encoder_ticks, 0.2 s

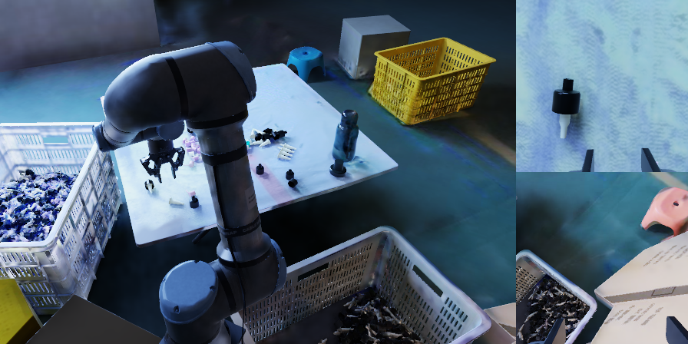R joints -71 -53 -113 -77 82 15, 374 -363 420, 48 1 -88, 1 -100 0, 88. L joints -33 -109 -110 -51 90 2, 410 683 60, 0 0 -100, 82 -58 0, 44. Camera -369 -29 901, 70 34 -63, 44 -90 0
1235,1440,768,1173,2978,2224,88,1667,813,794,1465,3072,2065,44

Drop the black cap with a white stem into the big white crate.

1235,1440,768,1173,2978,2224,88,1726,778,847,1447,3072,2220,45
